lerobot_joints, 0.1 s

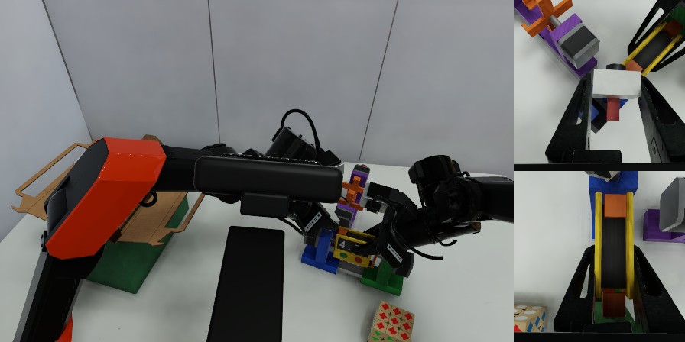R joints 12 94 -56 26 37 -55, 276 -178 87, 20 66 -73, 96 -29 1, 24. L joints -55 118 -97 17 -7 4, 292 -105 130, 32 -68 -66, -88 -47 7, 34. Camera -154 -37 593, 77 10 -63, 13 -99 0
{"right_j1.pos": 11.9, "right_j2.pos": 94.3, "right_j3.pos": -56.4, "right_j4.pos": 26.1, "right_j5.pos": 37.5, "right_j6.pos": -54.5, "right_grip.pos": 25, "left_j1.pos": -55.2, "left_j2.pos": 118.0, "left_j3.pos": -97.2, "left_j4.pos": 17.4, "left_j5.pos": -6.8, "left_j6.pos": 3.6, "left_grip.pos": 36}

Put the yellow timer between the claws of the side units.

{"right_j1.pos": 11.4, "right_j2.pos": 94.2, "right_j3.pos": -55.8, "right_j4.pos": 25.3, "right_j5.pos": 38.7, "right_j6.pos": -55.6, "right_grip.pos": 14, "left_j1.pos": -55.5, "left_j2.pos": 117.6, "left_j3.pos": -95.8, "left_j4.pos": 15.1, "left_j5.pos": -7.6, "left_j6.pos": 3.2, "left_grip.pos": 0}
